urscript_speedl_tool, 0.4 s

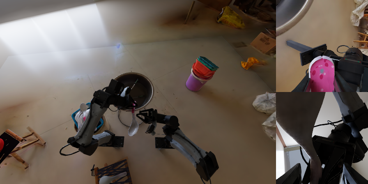R 11 644 241, -95 -32 8, 31 -95 -2, 51. L -24 645 298, 71 70 7, 70 -71 -3, 25. Camera 1352, 0 85 52, 100 0 0

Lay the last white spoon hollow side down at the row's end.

speedl(in_tool([0.036, 0.039, -0.018, -0.08, 0.22, -0.18]), a=5) # right
rq_move(120) # right
speedl(in_tool([-0.033, 0.044, -0.016, -0.48, 0.01, 0.08]), a=5) # left
rq_move(255) # left
